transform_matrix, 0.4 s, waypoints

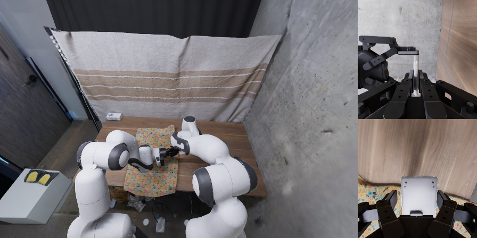R 524 -130 199, -1 0 -100, -98 -21 1, 63. L 515 -87 192, 22 -98 1, 1 -1 -100, 7. Camera -93 -70 1160, 70 0 -72, 4 -100 3
right matrix: 0.211 -0.977 -0.012 0.524 -0.977 -0.211 0.004 -0.130 -0.006 0.011 -1.000 0.199; gripper: 0.063
left matrix: -0.976 0.008 0.220 0.515 -0.220 -0.010 -0.976 -0.087 -0.006 -1.000 0.012 0.192; gripper: 0.007

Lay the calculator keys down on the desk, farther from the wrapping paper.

right matrix: 0.211 -0.977 -0.007 0.527 -0.977 -0.211 0.004 -0.131 -0.005 0.006 -1.000 0.200; gripper: 0.014
left matrix: -0.977 -0.011 0.215 0.516 -0.215 -0.003 -0.977 -0.088 0.011 -1.000 0.001 0.190; gripper: 0.000
